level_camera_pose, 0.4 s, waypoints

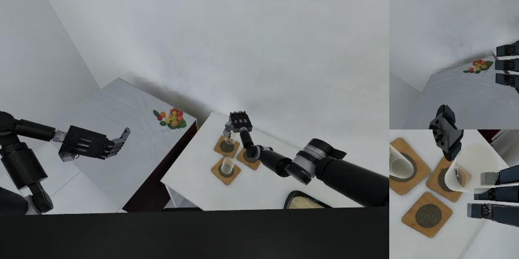R 228 890 612, 0 98 -22, -61 -18 -77, 35, tips -109 -56 137, -120 -124 123, -89 -136 129, -53 -136 120. L -439 626 424, -33 31 89, 94 9 32, 114, tips -112 41 144, -161 174 130, -136 197 129, -110 216 121. Base. Camera 1058, 0 81 59, 100 0 0
R557723403500598478439482423035t500500500i500500500m500500500r500500500 L390657356467531589594509532114t500500500i500500500m500500500r500500500 B500500500

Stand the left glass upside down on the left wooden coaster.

R557728403500598480438484423033i500500501r500500499 L391658356467532589595509531114m501499500
